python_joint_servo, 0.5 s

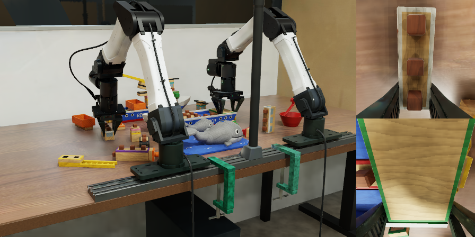R joints 7 121 87 -58 -2 6, 380 -194 44, -4 2 -100, 3 -100 -2, 67. L joints 5 114 71 -34 4 13, 403 284 28, 24 -3 -97, -13 -99 0, 31. Camera -784 651 379, 86 -46 -24, -47 -88 0
right.servo_j([0.126, 2.114, 1.523, -1.020, -0.035, 0.106])
right.gripper.move(0.067)
left.servo_j([0.085, 1.988, 1.241, -0.585, 0.062, 0.220])
left.gripper.move(0.031)

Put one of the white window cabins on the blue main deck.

right.servo_j([0.124, 2.090, 1.605, -1.106, -0.022, 0.105])
right.gripper.move(0.066)
left.servo_j([0.051, 1.931, 1.497, -0.891, 0.072, 0.279])
left.gripper.move(0.020)
